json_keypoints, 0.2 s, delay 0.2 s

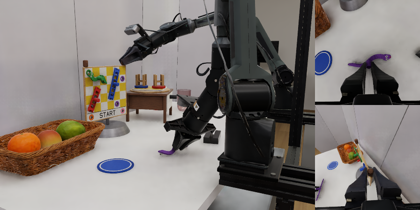R 510 -2 252, 44 75 -49, 86 -50 0, 16. L 207 167 26, 56 -12 -82, -45 -88 -18, 12. Camera -123 877 282, 48 -86 -18, -87 -49 0
{"right": {"points": [457.1, -92.2, 310.1, 494.5, 7.3, 251.7, 525.6, -10.8, 251.8]}, "left": {"points": [139.3, 181.5, 124.5, 199.5, 153.0, 23.4, 213.9, 181.1, 29.2]}}

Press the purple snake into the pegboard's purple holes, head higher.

{"right": {"points": [457.1, -92.2, 310.1, 501.3, 3.4, 251.7, 518.6, -6.7, 251.7]}, "left": {"points": [139.2, 181.2, 154.9, 202.0, 158.1, 54.8, 210.9, 175.6, 58.4]}}
